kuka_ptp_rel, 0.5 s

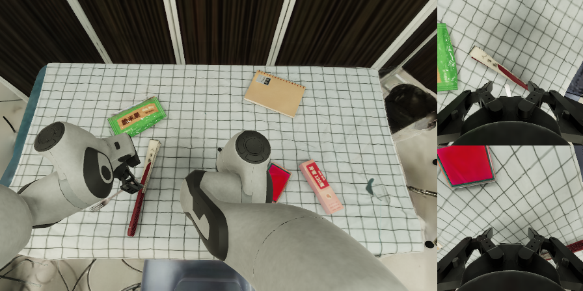R joints 37 15 -13 -138 26 160 85, 485 -34 84, 11 16 -98, -78 62 1, 85. L joints 4 10 -2 -143 -27 153 41, 472 242 75, 4 -21 -98, -88 -48 7, 85. Camera 278 -23 834, 37 1 -93, 4 -100 1

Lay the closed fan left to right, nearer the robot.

R: PTP_REL {A1 -3.29, A2 -1.41, A3 -3.49, A4 -2.08, A5 -1.88, A6 -1.47, A7 -0.32}
L: PTP_REL {A1 -2.84, A2 -0.75, A3 1.72, A4 -1.65, A5 3.56, A6 1.89, A7 -14.25}
